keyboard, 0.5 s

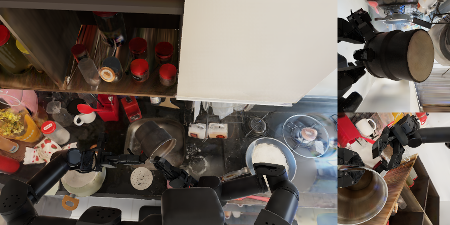R -47 947 214, -74 -37 56, 58 -78 24, 7. L -121 916 209, 98 -21 -4, -21 -98 -2, 47. Camera 1197, 1 90 43, 100 -1 0

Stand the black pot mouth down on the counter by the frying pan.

R> x7 L> d8 r2 x4
